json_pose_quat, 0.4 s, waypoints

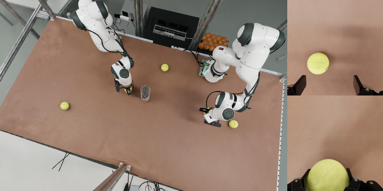R 367 -168 42, 0 -2 -100, -86 -52 1, 68. L 384 511 140, -23 -5 -97, 5 -100 4, 89. Camera 779 107 1433, -28 -9 -96, -30 95 0
{"right": {"position": [0.367, -0.168, 0.042], "rotation": [0.009, 0.871, -0.491, 0.004], "gripper": 0.068}, "left": {"position": [0.384, 0.511, 0.140], "rotation": [0.023, 0.993, 0.021, -0.114], "gripper": 0.089}}

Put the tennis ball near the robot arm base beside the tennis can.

{"right": {"position": [0.371, -0.163, 0.024], "rotation": [0.001, 0.871, -0.492, 0.000], "gripper": 0.028}, "left": {"position": [0.386, 0.545, 0.115], "rotation": [0.009, 0.993, 0.009, -0.120]}}
